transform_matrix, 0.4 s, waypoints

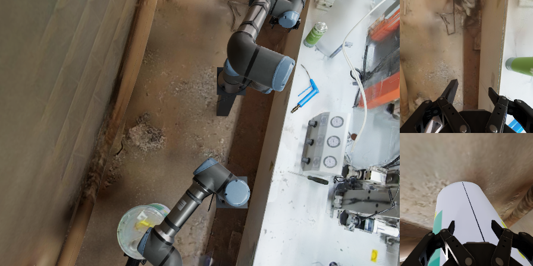R -541 -656 -416, 14 67 -73, -87 44 24, 88. L 245 542 137, 0 0 -100, 97 -22 0, 87. Camera -165 -284 1435, 0 20 -98, 100 2 0
right matrix: -0.479 -0.867 0.136 -0.541 -0.602 0.438 0.668 -0.656 -0.639 0.238 -0.731 -0.416; gripper: 0.088
left matrix: 0.223 0.975 -0.005 0.245 0.975 -0.223 -0.003 0.542 -0.004 -0.004 -1.000 0.137; gripper: 0.087

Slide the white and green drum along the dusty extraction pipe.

right matrix: -0.473 -0.869 0.144 -0.538 -0.591 0.434 0.680 -0.648 -0.653 0.237 -0.719 -0.414
left matrix: 0.224 0.974 -0.005 0.244 0.974 -0.224 -0.002 0.542 -0.003 -0.004 -1.000 0.137; gripper: 0.088
